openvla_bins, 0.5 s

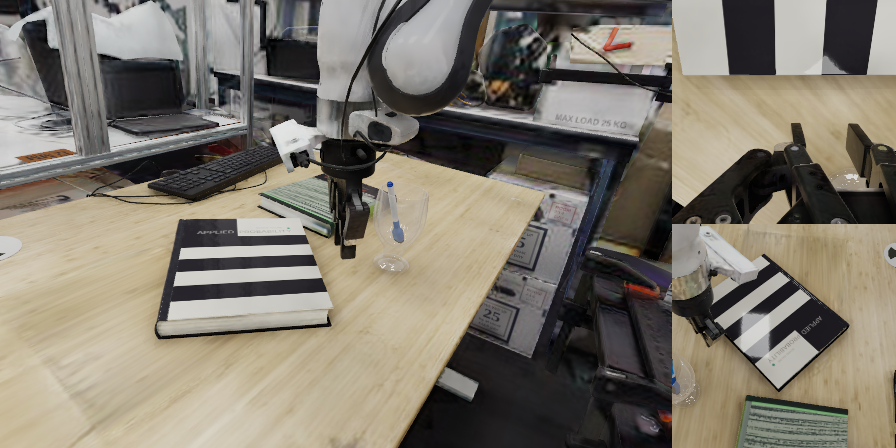R 13 31 632, -4 90 43, -23 -43 87, 36. Camera 359, 10 -90 -42

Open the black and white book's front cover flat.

127 128 128 128 128 128 105
